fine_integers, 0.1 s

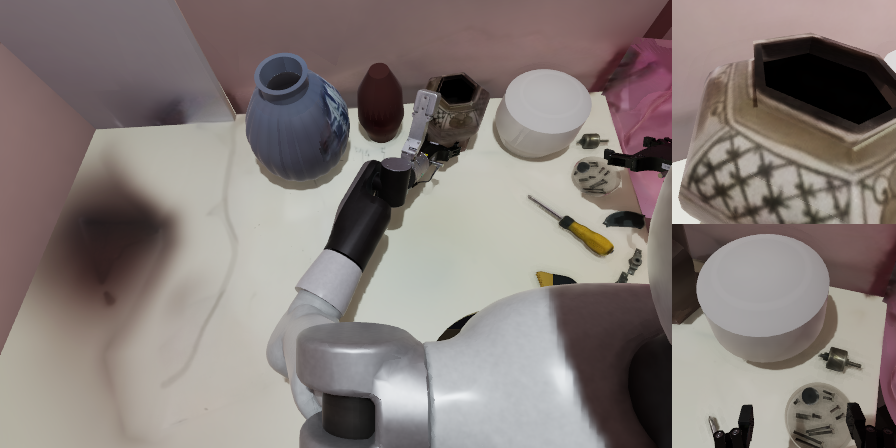R 431 -249 181, 73 24 -64, 30 -95 0, 69. L 559 68 38, 72 -46 -52, -46 -88 15, 69. Camera 5 206 844, 39 12 -91, 3 -99 -11
43087,-24945,18098,-26980,-4193,-12615,6940,55917,6755,3825,24168,-4937,12900,6940

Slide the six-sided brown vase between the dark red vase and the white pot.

43082,-24937,18102,-27001,-4169,-12604,6940,55211,7138,4143,24139,-4994,12945,6940
